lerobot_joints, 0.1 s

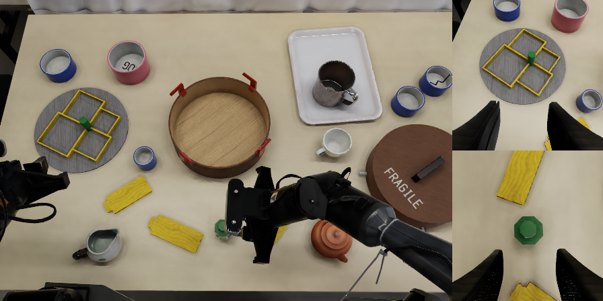R joints 44 85 -44 35 37 -69, 165 -28 117, 1 49 -87, 100 -3 -1, 43. L joints 4 41 -36 3 46 -5, 217 324 238, 70 11 -70, 16 -99 1, 40. Camera 8 -16 849, 37 3 -93, 3 -100 -1
{"right_j1.pos": 43.5, "right_j2.pos": 84.5, "right_j3.pos": -44.4, "right_j4.pos": 34.9, "right_j5.pos": 36.7, "right_j6.pos": -69.0, "right_grip.pos": 43, "left_j1.pos": 3.7, "left_j2.pos": 41.3, "left_j3.pos": -36.3, "left_j4.pos": 2.9, "left_j5.pos": 45.7, "left_j6.pos": -5.4, "left_grip.pos": 40}

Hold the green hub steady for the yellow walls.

{"right_j1.pos": 44.2, "right_j2.pos": 84.6, "right_j3.pos": -44.3, "right_j4.pos": 35.7, "right_j5.pos": 36.2, "right_j6.pos": -70.4, "right_grip.pos": 44, "left_j1.pos": 6.4, "left_j2.pos": 34.9, "left_j3.pos": -35.0, "left_j4.pos": -0.9, "left_j5.pos": 49.1, "left_j6.pos": 1.3, "left_grip.pos": 40}
